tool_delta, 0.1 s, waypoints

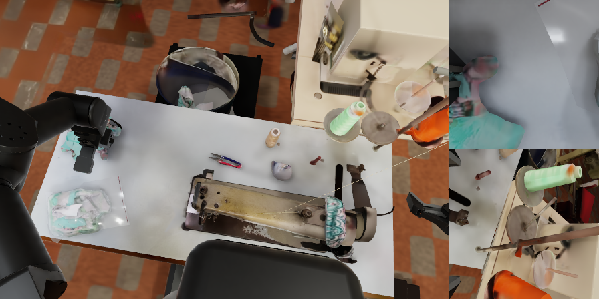R 503 680 113, -19 60 78, 98 2 22, 107. L -426 919 302, -21 98 4, -96 -21 16, 9. Camera 944, 0 95 30, 100 0 0

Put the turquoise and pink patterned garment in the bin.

L500510481500500500491
